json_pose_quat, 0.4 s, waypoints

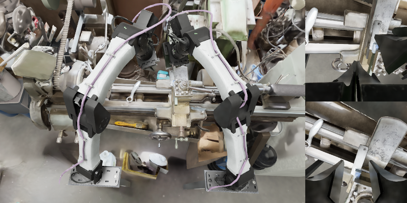R 456 -25 171, 41 28 -87, 34 -93 -14, 45. L 409 54 213, 39 -22 -89, 18 -93 31, 0. Camera -46 38 817, 44 2 -90, 4 -100 0
{"right": {"position": [0.456, -0.025, 0.171], "rotation": [0.108, -0.955, -0.152, -0.231], "gripper": 0.045}, "left": {"position": [0.409, 0.054, 0.213], "rotation": [0.137, 0.966, 0.117, 0.187], "gripper": 0.000}}

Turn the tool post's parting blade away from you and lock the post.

{"right": {"position": [0.438, -0.100, 0.219], "rotation": [0.038, -0.932, -0.262, -0.246], "gripper": 0.044}, "left": {"position": [0.426, 0.040, 0.193], "rotation": [0.133, 0.967, 0.113, 0.187]}}
